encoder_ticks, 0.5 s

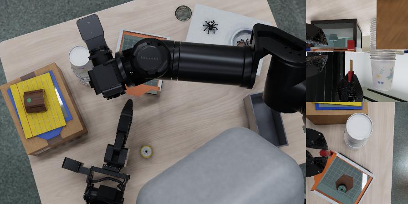R joints -54 -8 76 -79 -125 26 -81, 409 78 159, 19 1 -98, 5 -100 0, 14. L joints 15 14 -24 -70 90 6 -44, 345 53 87, 85 -52 0, 0 0 100, 20. Camera 157 50 1233, 15 -5 -99, -31 -95 0
1431,1960,2912,1146,623,2339,1122,14,2221,2204,1779,1247,3072,2119,1552,20

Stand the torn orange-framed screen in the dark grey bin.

1431,1959,2912,1145,622,2338,1122,0,2190,2188,1773,1274,3069,2119,1560,20
